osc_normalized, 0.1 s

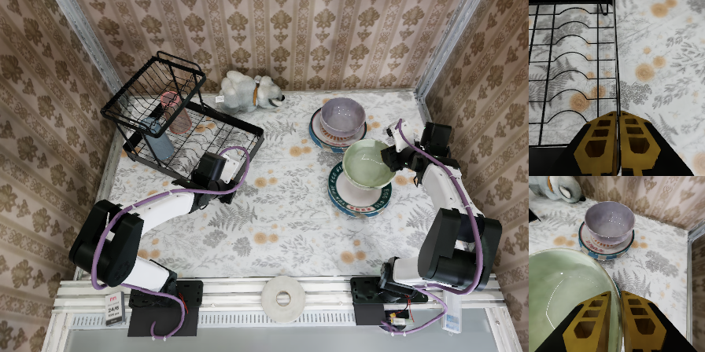R 372 -342 148, 70 22 -69, 36 -93 7, 10. L 312 135 64, 52 -29 -81, -47 -88 2, 2. Camera -162 8 948, 50 2 -87, -1 -100 -3

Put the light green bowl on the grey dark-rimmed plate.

[-0.001, 0.002, 0.001, 0.000, 0.000, 0.000, 1.00, -0.070, 0.050, 0.000, -0.004, -0.001, -0.041, 1.00]
